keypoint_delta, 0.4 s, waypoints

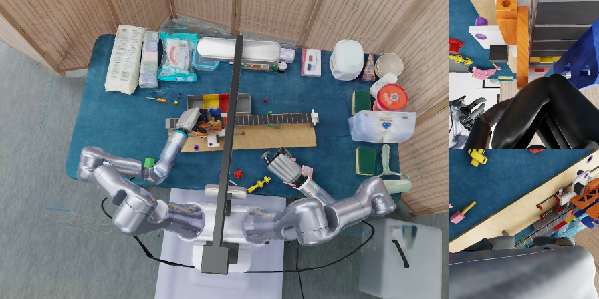R 181 1146 325, -26 75 61, -85 -47 23, 26, tips -11 100 117, -23 128 134, -28 81 85, -45 82 78, -63 85 73. L -51 1164 458, 87 50 3, -3 -1 100, 7, tips -6 95 112, 14 110 142, 16 84 79, 34 89 74, 51 87 66. Camera 1304, 0 96 29, 100 0 0

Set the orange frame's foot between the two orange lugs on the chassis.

R500500500505503498495497501t500500499i500500500 L499500499501500506501500492t500500500i500502501
